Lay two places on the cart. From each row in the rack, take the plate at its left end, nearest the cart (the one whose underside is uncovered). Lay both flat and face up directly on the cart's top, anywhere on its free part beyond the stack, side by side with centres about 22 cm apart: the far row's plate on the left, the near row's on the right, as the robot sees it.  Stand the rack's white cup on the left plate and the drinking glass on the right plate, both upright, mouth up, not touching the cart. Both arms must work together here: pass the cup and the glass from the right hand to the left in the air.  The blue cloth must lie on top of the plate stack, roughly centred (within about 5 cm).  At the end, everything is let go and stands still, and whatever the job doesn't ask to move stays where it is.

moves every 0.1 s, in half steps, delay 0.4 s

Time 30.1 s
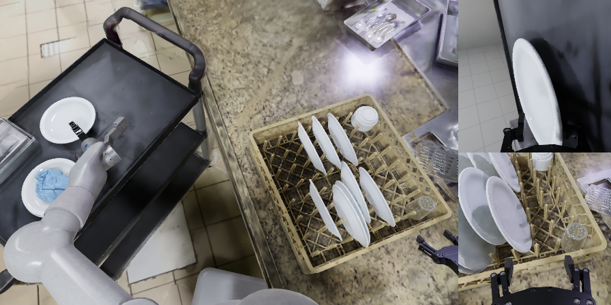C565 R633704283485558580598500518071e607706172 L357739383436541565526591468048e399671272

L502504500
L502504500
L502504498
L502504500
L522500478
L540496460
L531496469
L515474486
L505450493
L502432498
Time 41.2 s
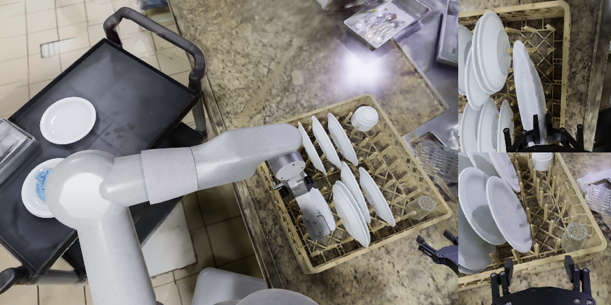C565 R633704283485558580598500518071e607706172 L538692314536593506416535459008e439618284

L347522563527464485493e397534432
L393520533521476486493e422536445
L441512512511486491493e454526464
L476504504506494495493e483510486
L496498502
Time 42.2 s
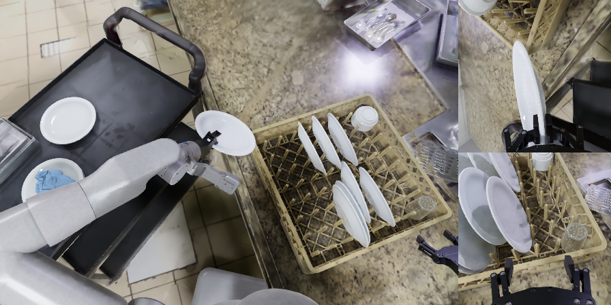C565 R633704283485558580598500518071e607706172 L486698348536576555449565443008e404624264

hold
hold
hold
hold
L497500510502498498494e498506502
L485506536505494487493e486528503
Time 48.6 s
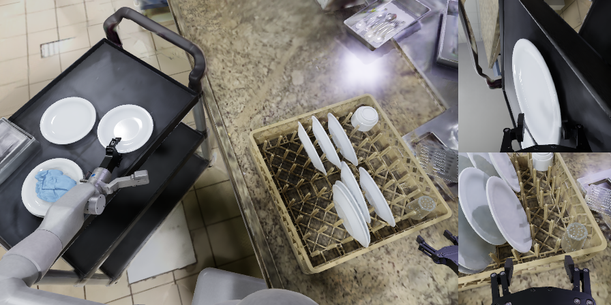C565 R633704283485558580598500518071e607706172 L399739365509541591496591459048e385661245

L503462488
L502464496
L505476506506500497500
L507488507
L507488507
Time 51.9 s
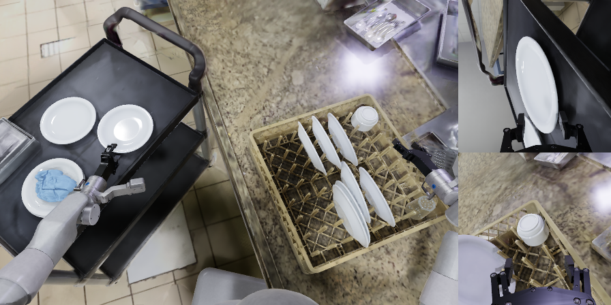C565 R635709362490542590595531496071e616703228 L399735358509540591497591460048e383660235

R501490510e501492510
R500496502
hold
hold
hold
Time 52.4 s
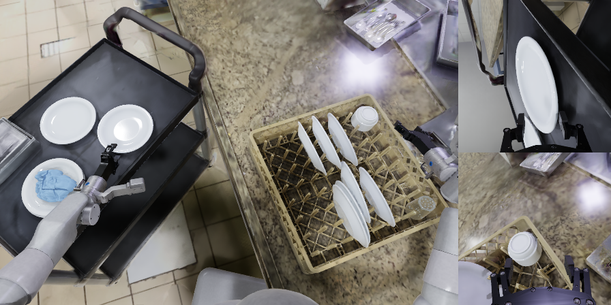C565 R638706369496545589595528490071e617697236 L399735358509540591497591460048e383660235

R493506509e497498508
R475518529494502499500e490492525
R451532553487504495500e481480550
R433530571485506489500e472470567
R431520573482508482500e467458576
R438504566484510477500e465450576
R453486557487510475500e466448566
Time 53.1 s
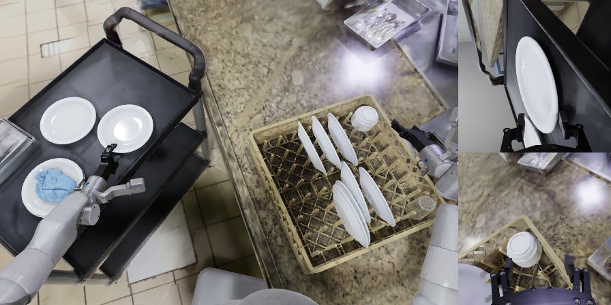C565 R634711374499549587596526486071e615694241 L399735358509540591497591460048e383660235

R470480541490508477500e471454551
R484478526496506484500e481468532
R493484513499502492500e491486513
R500494502
R500498500
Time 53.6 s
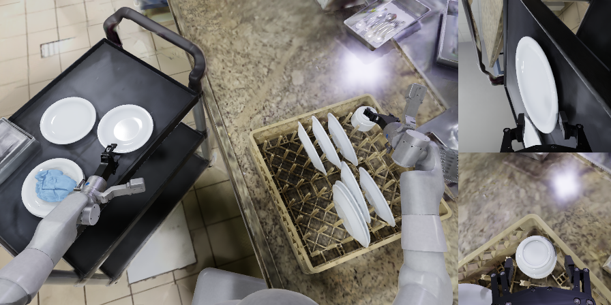C565 R622714388517560578597505475071e608686255 L399735358509540591497591460048e383660235

hold
hold
R500510504
R503522508
R503530510
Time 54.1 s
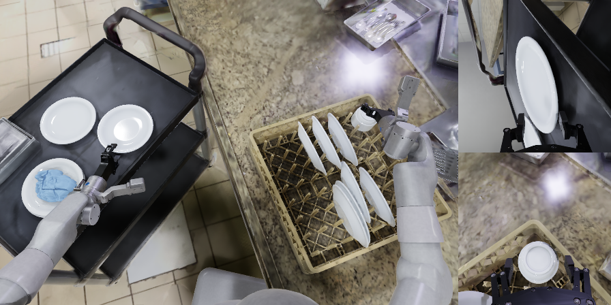C565 R621713389520560577596501474071e606683259 L399735358509540591497591460048e383660235

R501530510
R501528510
R501520506
R501518506500500502500
R501518508
R501520506
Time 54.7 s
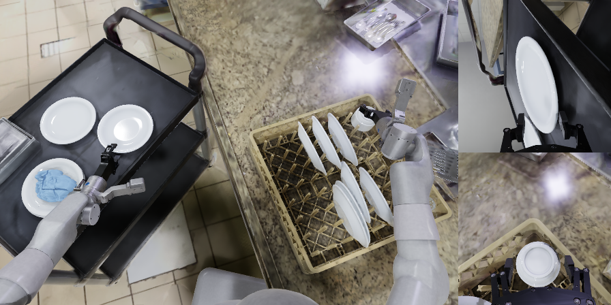C565 R622719391520560577596502474071e604683260 L399735358509540591497591460048e383660235

R499518506
R501516506
R501514506
R500512504
R498512504
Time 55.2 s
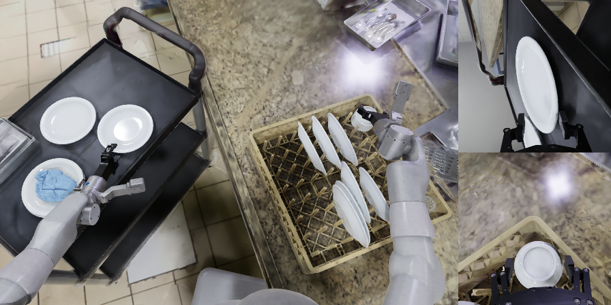C565 R622724393519560578596503474071e602683262 L399735358509540591497591460048e383660235

R500510504
R500510504
R500508504
R498508504
R498506504
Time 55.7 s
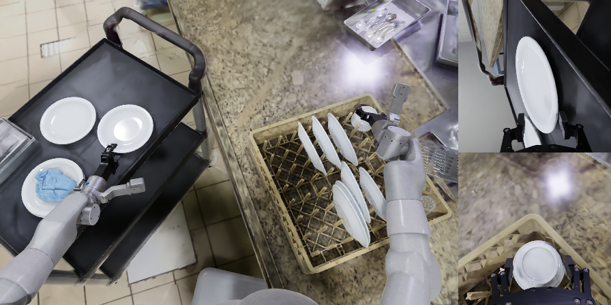C565 R622727394519560577596503474071e600683263 L399735358509540591497591460048e383660235

R498508502
R500508502
R500510502
R500510504
R498508504
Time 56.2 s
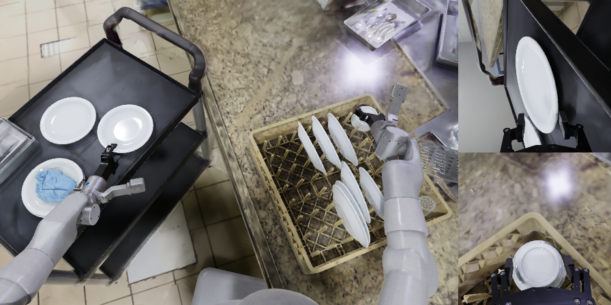C565 R623728394520560578596503474071e599682264 L399735358509540591497591460048e383660235

R498508504
R498504502
hold
hold
hold
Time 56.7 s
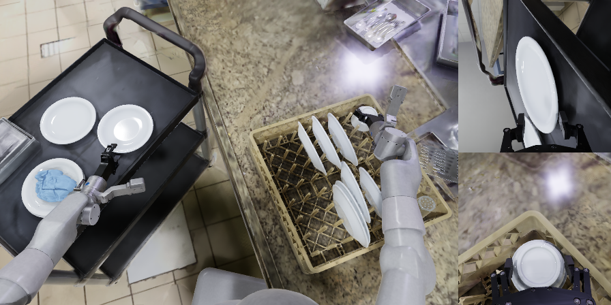C565 R623731395520560578596503474071e597682265 L399735358509540591497591460048e383660235

hold
R498502500500500500460
R500502500500500500460
R500502500500500500460
R498500500500500500460
R498500500500500500460
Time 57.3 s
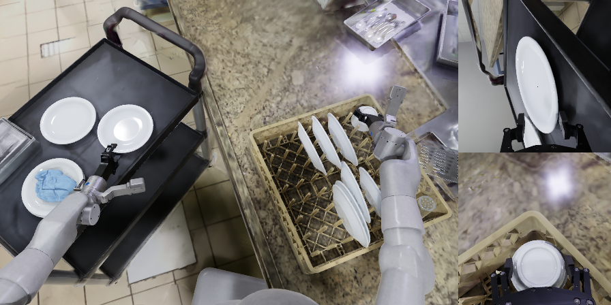C565 R623731395520560578596503473071e597682265 L399735358509540591497591460048e383660235

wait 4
R500490500
R500476500
R502468502
R506460503
R510458501
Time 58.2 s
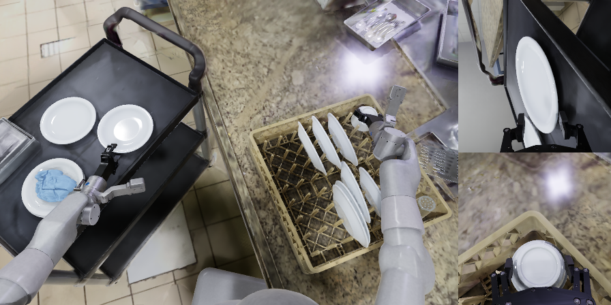C565 R623731395520560577596502473071e597682265 L399735358509540591497591460048e383660235

R508468501
R510470501
R508466501
R510456503
R508456503
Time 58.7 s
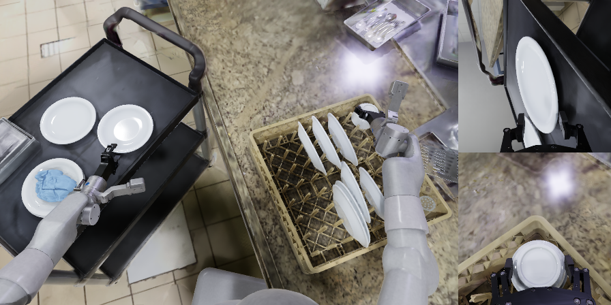C565 R622725395519561577597502474071e599681265 L399735358509540591497591460048e383660235

R508458501
R508468501
R510468499
R508466497
R508468497
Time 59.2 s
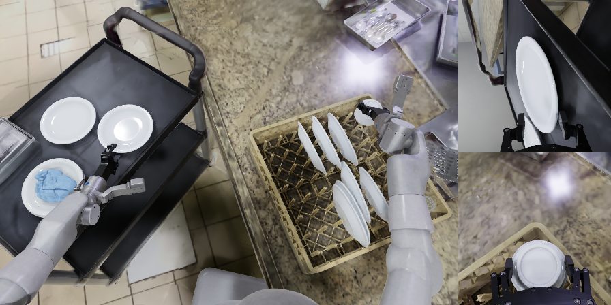C565 R621718395519561577597502474071e600679265 L399735358509540591497591460048e383660235

R508480499
R508488501
R508492501
R508492501
R506490501
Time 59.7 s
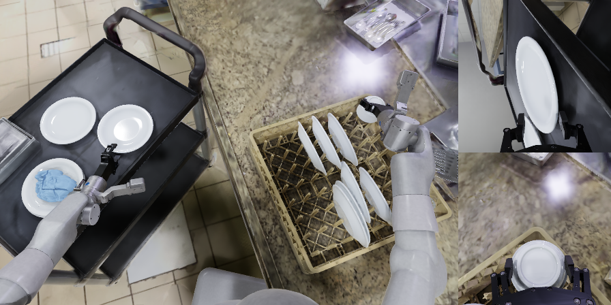C565 R621714394519561577597502474071e601678264 L399735358509540591497591460048e383660235

R506490501
R504492500
R504496500
hold
hold
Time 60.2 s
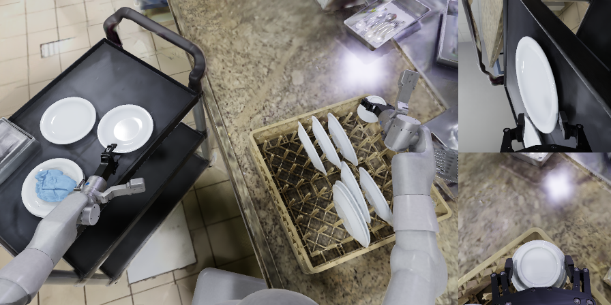C565 R622713395519560577596503474071e601678264 L399735358509540591497591460048e383660235

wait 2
R492496503502500502490e502504498
R467484511509496509490e502506496
R432470521516490521490e503512494
R402452524523484530490e505516491
R378430522530480539490e507520487
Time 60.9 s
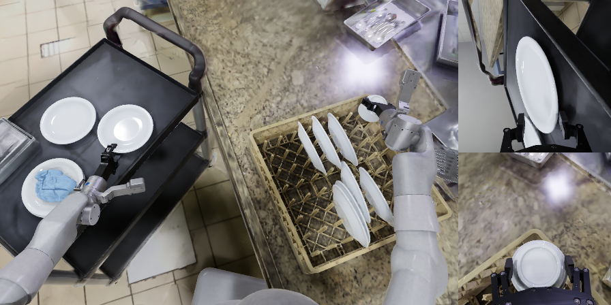C565 R622712395520560578596503473071e602678264 L399735358509540591497591460048e383660235

R365408513533478547490e509524485
R359390500535478551490e509524485
R362370486536476555490e508526483
R370360467534476557490e508526481
R384350449534476559490e510528479
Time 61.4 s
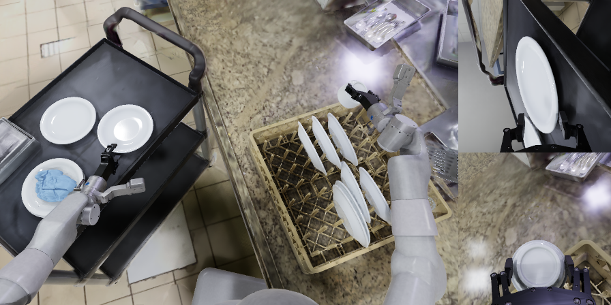C565 R596696400492542590593537492071e603682261 L399735358509540591497591460048e383660235

R399352432530476557490e510528477
R420358422526476556490e508526477
R437370416523478552490e508524479
R454386418519480548490e508522479
R466406423514482541490e506518481
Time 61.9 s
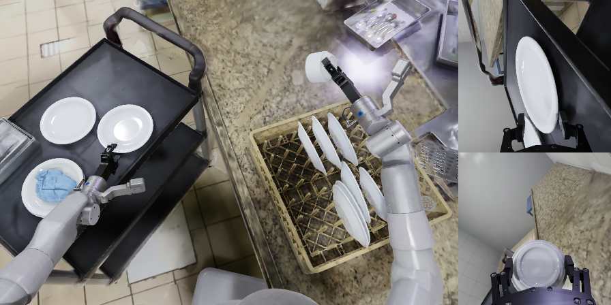C565 R563658391460499592559576527071e605688257 L399735358509540591497591460048e383660235

R477426434511486533490e505516485
R485448449506488523490e503512488
R491472471503492514490e501508494
R499490488e502504496
hold
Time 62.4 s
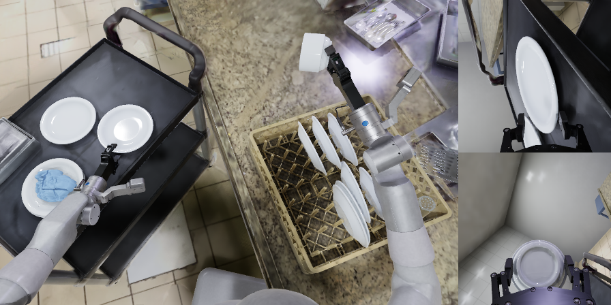C565 R551628370453465581516587547071e607693253 L399735358509540591497591460048e383660235

hold
hold
hold
L503496506e500500504
L512478521503498494500e501498510
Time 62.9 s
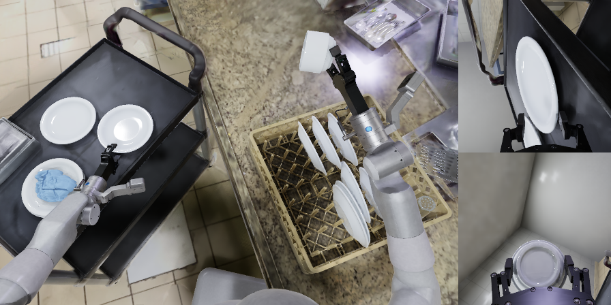C565 R551626367453462580512587548071e607694252 L399734359509540591497591460048e383660236

L526454542508496483500e502498520
L544432558512496477500e503498528
L561414568513496471500e505498534
L578398575512498463500e508500539
L592386575512500455500e510502545
L606374574513502446500e513504549
L617368567512506443500e515508551
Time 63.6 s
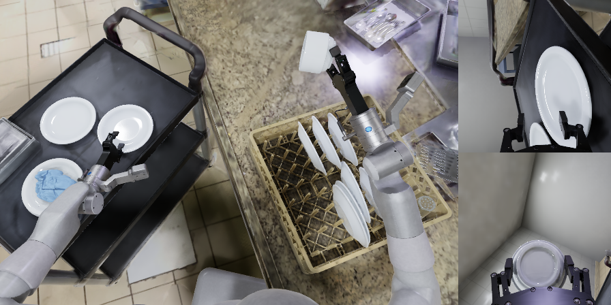C565 R551626367453462579511587548071e607694251 L406721369511532594515593467048e384660241

L622368554510508439500e517514549
L619370541508510437500e517516547
L617376529504514437500e518518544
L608378517502516438500e520520542
L595384509500516440500e520520538
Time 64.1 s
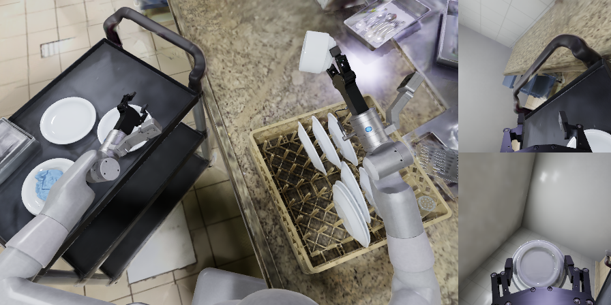C565 R551626367453462579511587548071e607694251 L432688387524513596559577475048e387661252

L580396500498516444500e519520532
L568408493499516450500e517520528
L552426493498514460500e514516521
L535448492499510472500e512512517
L520470496498506484500e507508509
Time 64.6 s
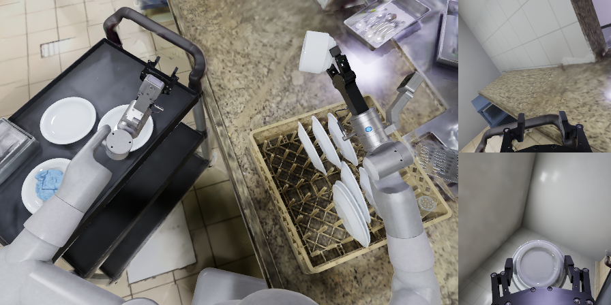C565 R551626367453462579511587548071e607694251 L457657391538494592587535466048e391665261

L510492499499502492500e502504504
L504500500
L504504500
hold
hold
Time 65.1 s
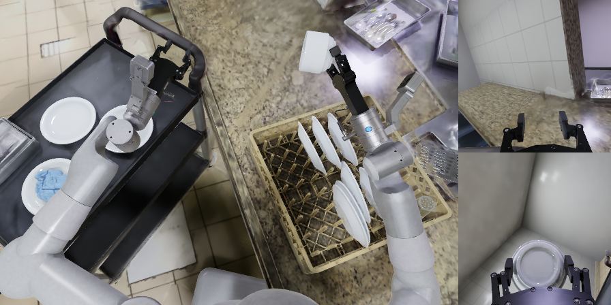C565 R551626367453462579511587548071e607694251 L465645390542486589590514459048e394668265

hold
L516502500498504496500e505504506
L548504499490512485500e516514521
L590506497483522470500e532530539
L626508492476532456500e549548551
L651506481468540443500e564562556
L658500468461544433500e578574555
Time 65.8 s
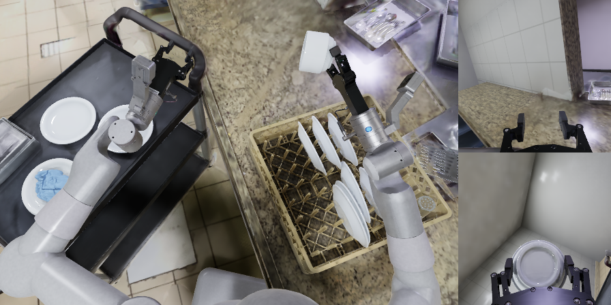C565 R551626367453462579511587548071e607694251 L469645390545486588589508456048e397671268

L655492459457548430500e589582545
L636482454457548428500e596584535
L608476455459546428500e596582521
L578474460461542431500e591574507
L551476471464534441500e580562498
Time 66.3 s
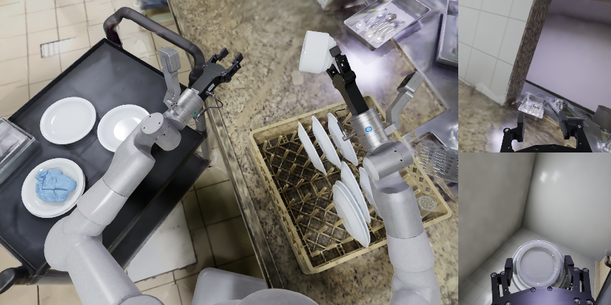C565 R551626367453462579511587548071e607694251 L510644382568479570550443434048e415687279

L530480481473524454500e562546494
L513490493485514471500e538526494
L504500500493506489500e516510496
hold
hold
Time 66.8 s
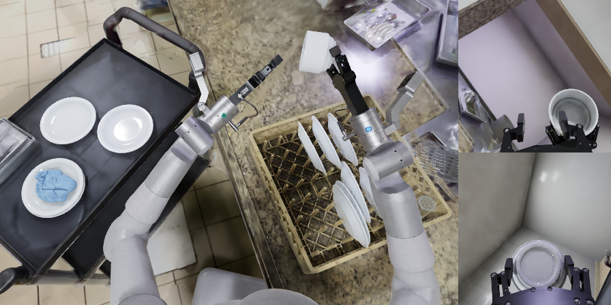C565 R551626367453462579511587548071e607694251 L526637373572460556492414449048e432701283

hold
hold
L519490508500498500489
L536482517500498500489
L541476512502500502492
L533482513
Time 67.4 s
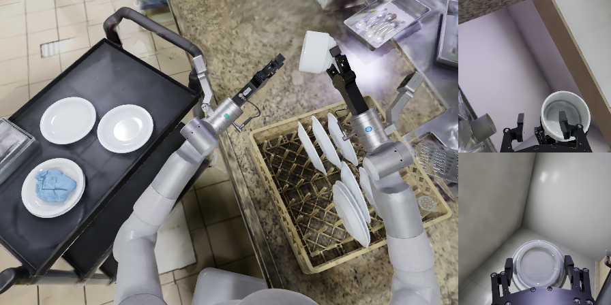C565 R551626367453462579511587548071e607694251 L526637373572459556489414451048e437703283

L521486508
L519492504
L518496502
L518500498
L514500499
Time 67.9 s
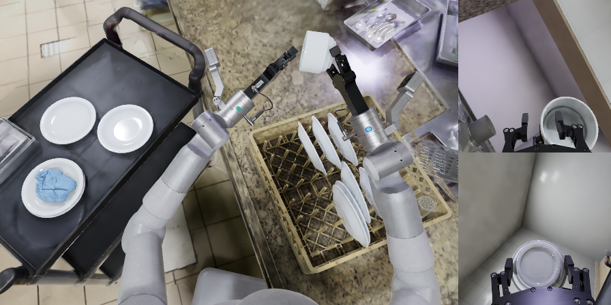C565 R551626367453462579511587548071e607694251 L534633376572459556489414451037e442700286

L514498501
L514498501
L514498501
L510500501
L504500500
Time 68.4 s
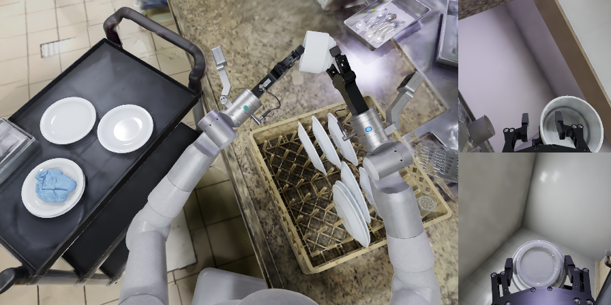C565 R551626367453462579511587548071e607694251 L538632376572459556489414451037e445700287

hold
hold
hold
L500500500500500500464
L500500500500500500464
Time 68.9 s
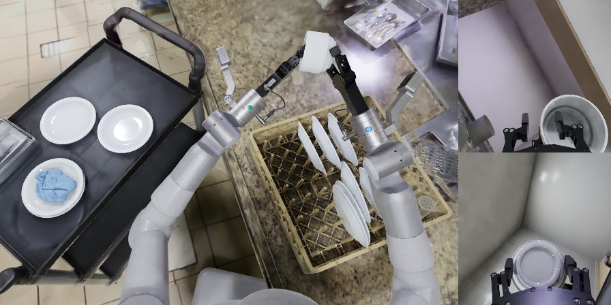C565 R551626367453462579511587548071e607694251 L540632376572459556489414451037e446699288

L500500500500500500477
L500500500500500500495
L500500500500500500495
L500500500500500500495
hold
hold
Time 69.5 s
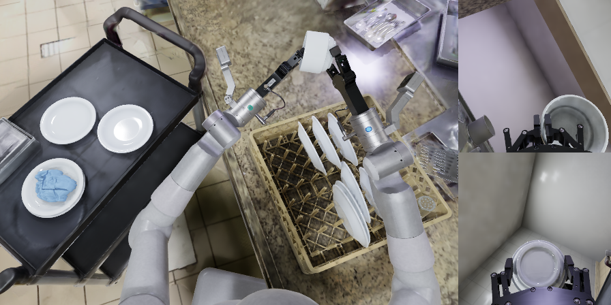C565 R551626367453462579511587548071e607694251 L540632376572459556489414451006e446699288

hold
hold
R500500500500500500514
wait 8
R520500498e509498493
R555500491e526496477
R569498489e529496473
R544504496e517498484
R512508501
